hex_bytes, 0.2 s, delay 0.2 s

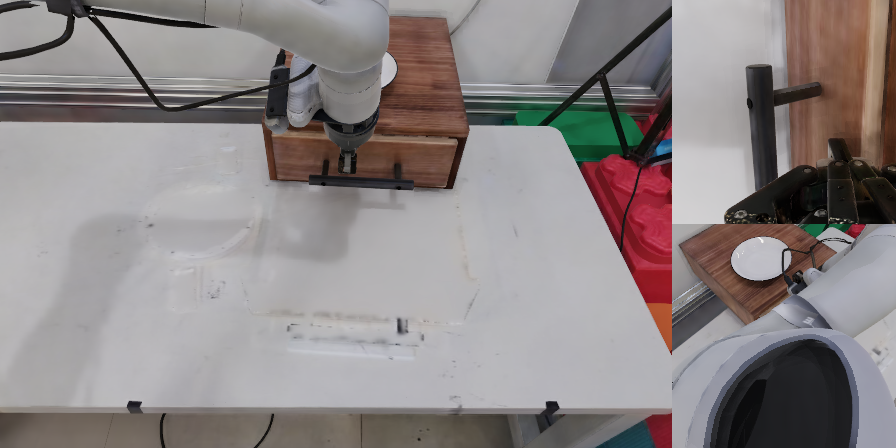R 29 513 592, 3 86 51, 5 -51 86, 0. Camera 622, 1 77 64, 100 -1 0

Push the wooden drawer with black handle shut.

7FC81F815800800800FFF
